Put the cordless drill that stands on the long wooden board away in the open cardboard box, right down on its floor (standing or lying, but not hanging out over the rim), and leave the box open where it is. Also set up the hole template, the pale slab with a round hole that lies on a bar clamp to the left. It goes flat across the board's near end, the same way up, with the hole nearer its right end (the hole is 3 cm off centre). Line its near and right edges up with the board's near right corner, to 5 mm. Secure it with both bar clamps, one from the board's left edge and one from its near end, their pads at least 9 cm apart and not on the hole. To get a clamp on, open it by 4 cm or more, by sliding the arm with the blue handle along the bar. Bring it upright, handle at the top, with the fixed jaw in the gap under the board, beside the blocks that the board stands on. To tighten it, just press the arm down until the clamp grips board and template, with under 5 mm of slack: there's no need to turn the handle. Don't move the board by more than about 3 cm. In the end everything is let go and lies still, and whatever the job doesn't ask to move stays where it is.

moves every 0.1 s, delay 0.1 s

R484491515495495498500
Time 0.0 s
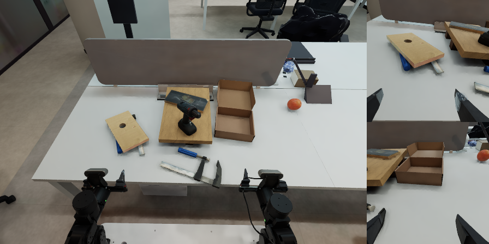C549 R572673337500517599600505499088 L426675338508523597599490494088

R468482530490490496500
R461466539493487495500
R461462541494488495500
R460469539492487495500
R460474537490487495500
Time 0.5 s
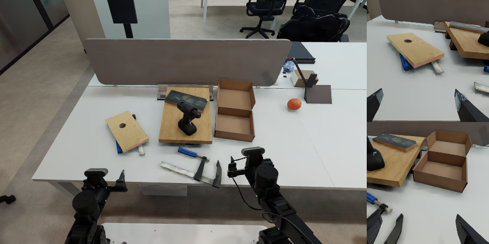C549 R556665352486535593599498516088 L426675338508523597599490494088

R460477535488487495500
R459478535487486494500
R459479534487486494500
R460480533487486494500
R460480532487486494500
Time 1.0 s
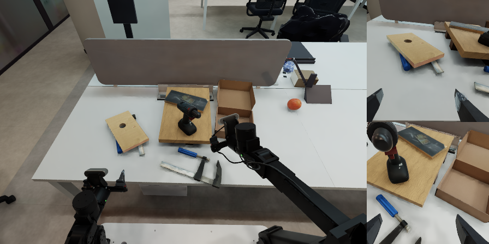C549 R535651373470555578592495539088 L426675338508523597599490494088

R460480531486485494500
R461481530486485494500
R463482528486486494500
R469486521488488494500
R475490514489490495500
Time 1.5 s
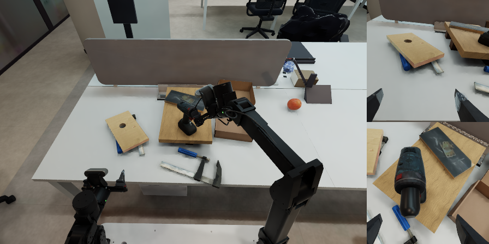C549 R516641392461571558581497558088 L426675338508523597599490494088

R484494507491493496500
R490497501493495497500
R496499496496497499500
R499500494
R499498496
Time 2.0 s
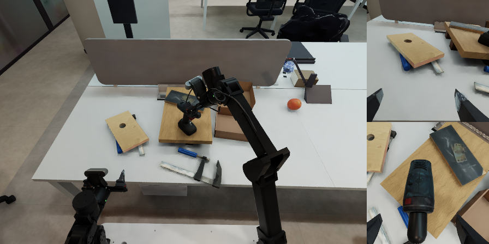C549 R511640395460577550577499563088 L426675338508523597599490494088

R500495497
R500495497
R500495497
R500496497
R500497498
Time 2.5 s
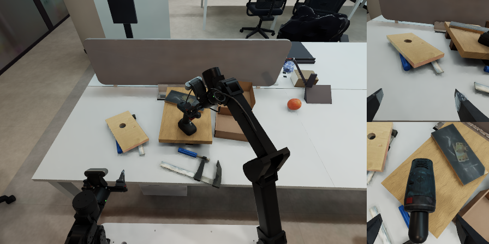C549 R511639395459577549577500564088 L426675338508523597599490494088

hold
hold
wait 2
R493510506
R486520513
R488517511
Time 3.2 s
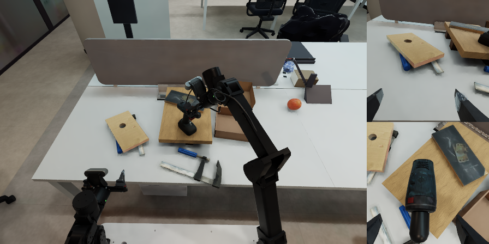C549 R510640395459577549577500564088 L426675338508523597599490494088

R490519512
R491517514
R490519515
R493513510
R495508508
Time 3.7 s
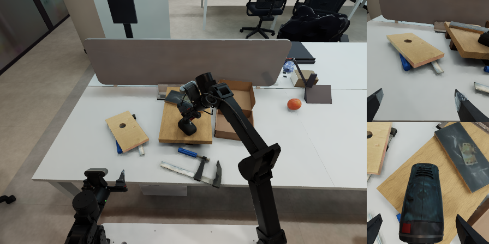C549 R505649400459577548576500565088 L426675338508523597599490494088

R495508509
R494510509
R495510508
R496507507
R496507507
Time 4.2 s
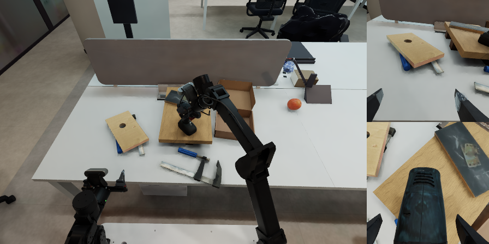C549 R503652402459577548576500565088 L426675338508523597599490494088

R496508507
R496507506
R498504505500502500460
R499502503500502500460
R499503502500501499460
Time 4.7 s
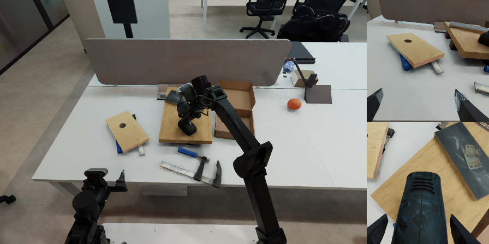C549 R502653404459577549577500564055 L426675338508523597599490494088

R499504501500501499460
R499504501500501500460
R499504501500500500460
R499503501500500500460
R499503501
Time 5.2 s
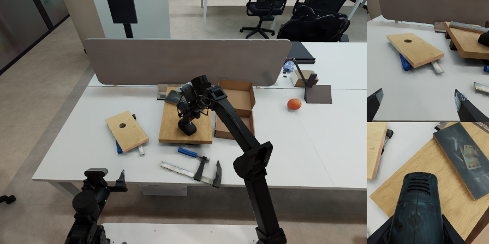C549 R502653404459577550577500564052 L426675338508523597599490494088

R499503501
R499503500
R499503500
R499503500
R499503500
R499502500
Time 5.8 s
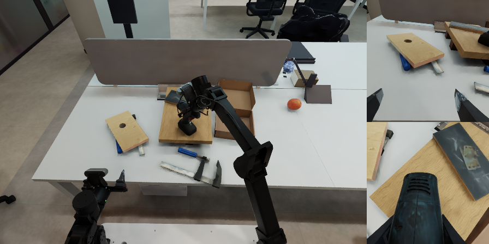C549 R502653404459576550577500564052 L426675338508523597599490494088

R500503500
R503494495
R505486491
R515483491499502499490
R525480493499503500490
R540481503501506501490
R551482512504509502490
R556484517505510502490
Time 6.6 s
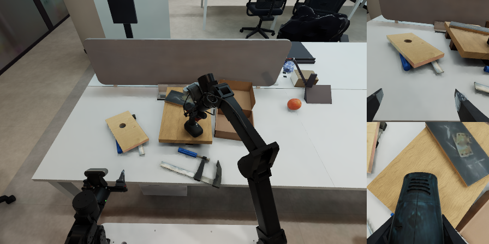C549 R515652403465580548582501557052 L426675338508523597599490494088

R554484519506509502490
R553484518506508502490
R553485517505508502490
R553485517505508502490
R553485517505508502490
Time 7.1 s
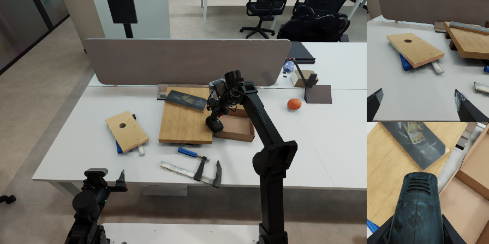C549 R540652410473580554590500544052 L426675338508523597599490494088

R550487517505508501490
R548491516503507501490
R540492513503506501490
R532491509503504501490
R521489506503502501490
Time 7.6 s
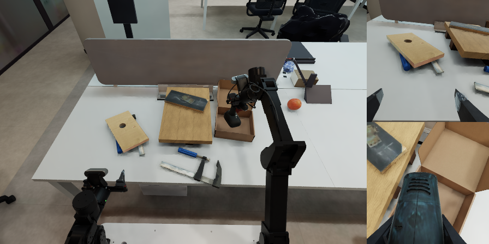C549 R563652418481579559595500530052 L426675338508523597599490494088

R512489505503501501490
R504490502503499501490
R500490501503499501490
R499489501503499501490
R500489501503499501490
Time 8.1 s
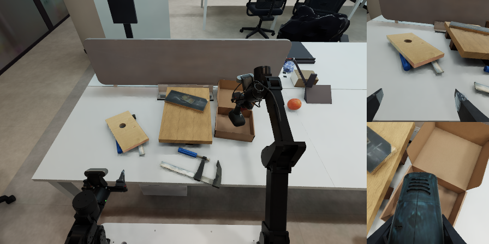C549 R568652419483579559596500528052 L426675338508523597599490494088

R500489501503499501490
R500489501504499501490
R499491501503499501490
R500492501
R501492500
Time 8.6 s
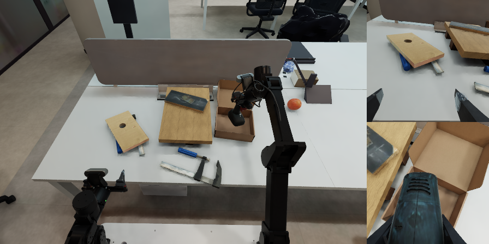C549 R568651419482578560596500529052 L426675338508523597599490494088

hold
hold
R500498500
R499498501
hold
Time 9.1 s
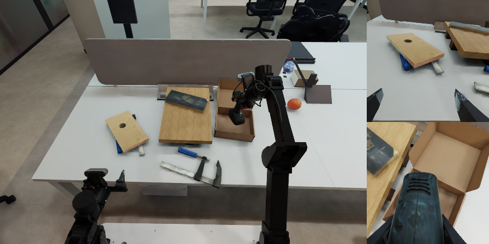C549 R568650419481577561596500529052 L426675338508523597599490494088

hold
R500504500
R500503500
R500503500
R500503500
R500502500
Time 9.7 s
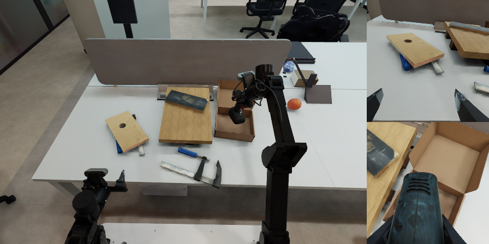C549 R568649419481577562596500529052 L426675338508523597599490494088

hold
hold
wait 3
R500513505
R501527510501500501490
R502531514
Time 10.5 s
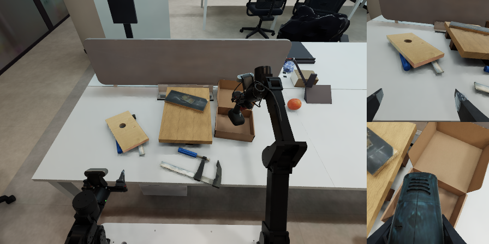C549 R568654420481578560596501529052 L426675338508523597599490494088

R501521515504500501490
R501509513505500501490
R500508510504500501490
R500509508
R501509506
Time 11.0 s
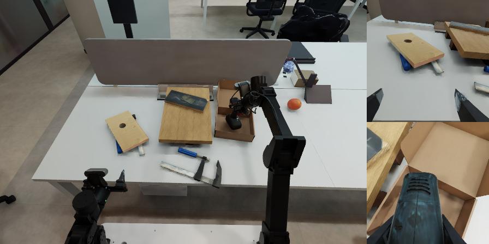C549 R568666424480577561596502529052 L426675338508523597599490494088

R501507506
R501508505
R501505504
R500505503
R500505502
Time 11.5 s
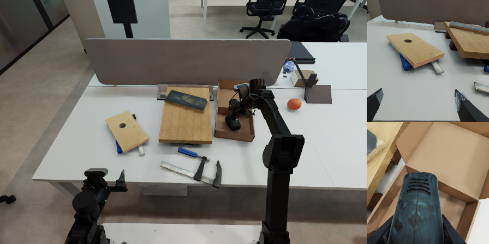C549 R568670426480577561596501529052 L426675338508523597599490494088

R500506502
R500504502
R500503501
R501503500
R501502499
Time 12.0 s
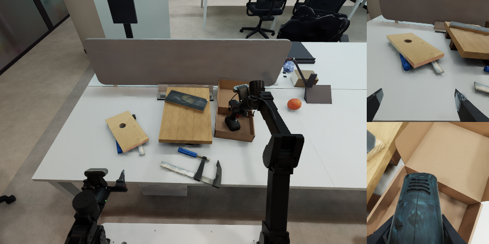C549 R568671426479575562595502530052 L426675338508523597599490494088

R501502499
R501503499
R502503499
R502502499
R501502499
R501502499
R501502499
R501502499
R501502499
R501502499
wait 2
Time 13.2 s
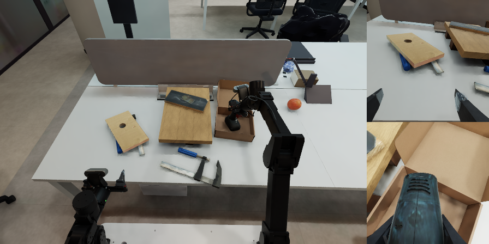C549 R568671426479575563596502529052 L426675338508523597599490494088

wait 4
R500501500499500500536 L500501502495496500500
R500500500500500500536 L499501503489492500500
R499499500500500500529 L496498515488488500491
R498498502501499501510 L494498525488487500491
R503479487 L495498541489487500495
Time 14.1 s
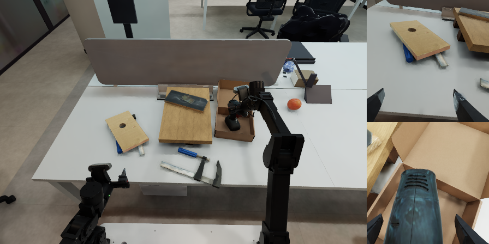C549 R569672426481577561596501528087 L426678342498542591599492506080

R508462472 L496495553491487500500
R507456461504498501500 L497496560491488499500
R503461459506497502500 L497497561491488499500
R494483458507495503500 L496500561489487500500
R488496457509494504500 L495503559488487501500
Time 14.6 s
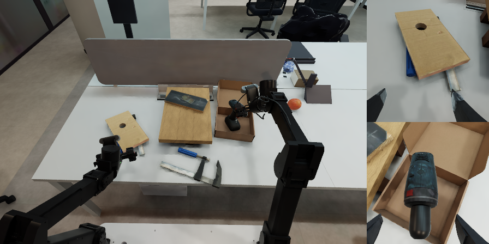C549 R572660409480575563596502528087 L426678367484558580597495523080

R483504456512493504500 L494506557486487501500
R480507456515492504500 L494507555485488501500
R479508456516491505500 L494508553485488501500
R478509457516491505500 L494509552485488501500
R478508456516492505500 L494511550484487501500
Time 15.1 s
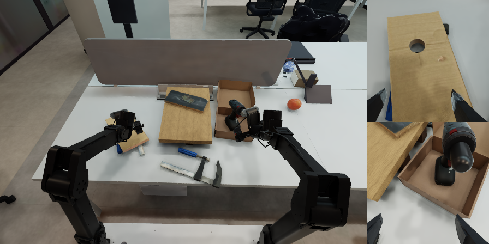C549 R565668383470565570593504537087 L425681398471573562592502540080

R478509456516492505500 L494512547484488501500
R479509457515492505500 L494513536486489502500
R479509457514492505500 L494513527487491502500
R481506464513493504500 L495509515490493502500
R484503471511494504500 L494507505493495502500
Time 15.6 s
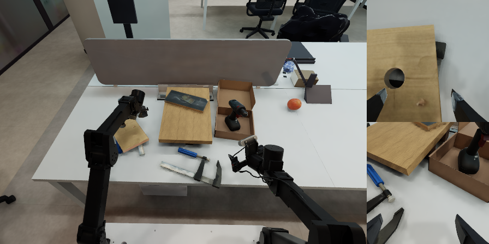C549 R557677359459549577589502546087 L425687421464583542585510552080

R489499482508495503500 L494502498496497502500
R492497489506496502500 L495499496498498502500
R494496496504497502500 L495497497
R496495500503498501500 L495497498
R497495502502498501500 L495497498
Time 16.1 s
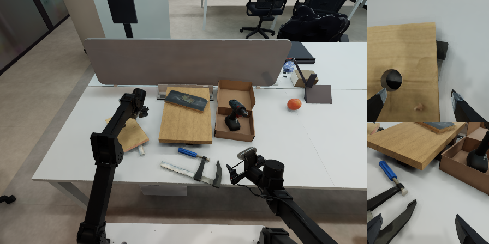C549 R554679352455542579587501549087 L425689422463585538584513554080

R497496501 L495497498
R497495501 L497497499
R497495501 L498498499
R498496501
R499496502
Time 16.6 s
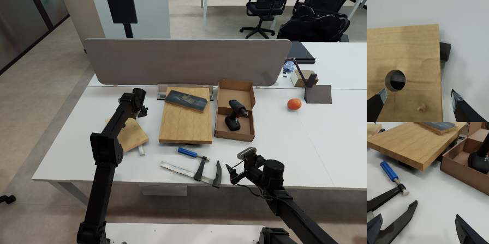C549 R553678352454541579586501550087 L424688422461584537583514554080

R499497501
hold
hold
hold
L499506503
L497512506501500501500
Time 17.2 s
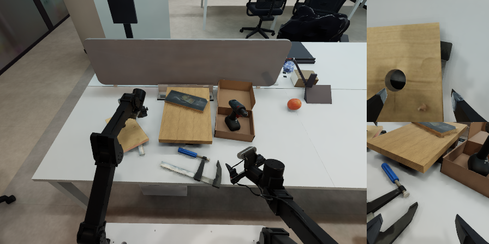C549 R553677352453540579586501551087 L424689422461584537583514554080

L495517507
L495519506
L497515504
L498513503
L498512503
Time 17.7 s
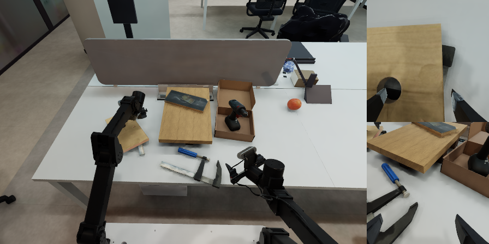C549 R553677352453540579586501551087 L421694424460584538582514555080

L498513503498501500500
L499510501
L500510500
L500509501
L499511501
